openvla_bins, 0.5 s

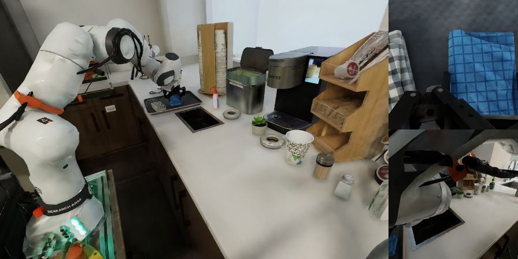R -128 -197 1248, -6 49 87, 97 -16 16, 68. Camera 484, -9 -87 -49

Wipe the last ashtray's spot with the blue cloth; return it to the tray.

128 138 133 128 128 128 81
